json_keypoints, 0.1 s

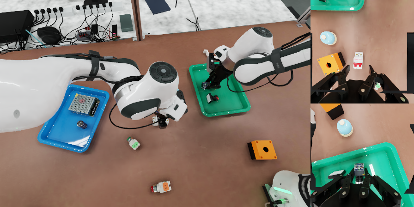R 538 -341 31, 6 24 -97, 97 -25 0, 38. L 362 -38 93, 0 0 -100, -100 -1 0, 70. Camera 144 10 723, 42 -5 -91, -14 -99 -1
{"right": {"points": [530.6, -369.8, 147.0, 510.1, -333.6, 30.7, 566.6, -348.5, 30.8]}, "left": {"points": [361.4, -38.4, 213.5, 316.7, -38.6, 93.4, 406.7, -37.3, 93.6]}}

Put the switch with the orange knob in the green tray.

{"right": {"points": [527.8, -370.5, 148.1, 525.8, -339.7, 31.7, 545.4, -344.9, 31.8]}, "left": {"points": [361.4, -38.9, 213.1, 316.3, -39.8, 93.1, 406.4, -38.4, 93.1]}}
